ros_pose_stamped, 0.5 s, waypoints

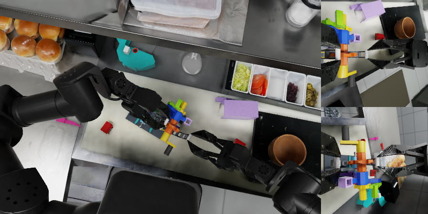R 281 -88 227, 27 85 -45, 95 -30 0, 23. L 312 15 268, -15 -62 -77, -96 29 -5, 24. Camera 153 -9 1110, 23 6 -97, 23 -97 0
right_pose: {position: {x: 0.2814, y: -0.0880, z: 0.2265}, orientation: {x: -0.687, y: -0.504, z: -0.423, w: 0.309}}
right_gripper: {position: 0.0234}
left_pose: {position: {x: 0.3116, y: 0.0151, z: 0.2683}, orientation: {x: 0.553, y: -0.760, z: 0.222, w: 0.260}}
left_gripper: {position: 0.0236}

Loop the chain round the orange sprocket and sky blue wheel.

right_gripper: {position: 0.0103}
left_pose: {position: {x: 0.3094, y: 0.0097, z: 0.2597}, orientation: {x: 0.554, y: -0.759, z: 0.220, w: 0.263}}
left_gripper: {position: 0.0104}
